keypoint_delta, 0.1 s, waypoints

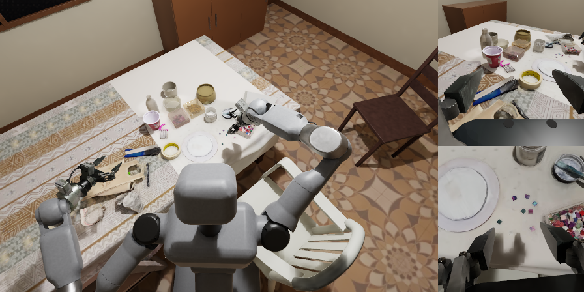R 56 1035 759, -35 89 30, 65 0 76, 62. L -483 902 500, 40 27 88, 91 -4 -40, 88. Camera 1168, -1 85 53, 100 1 0

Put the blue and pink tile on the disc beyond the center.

R457565551526504513473504464
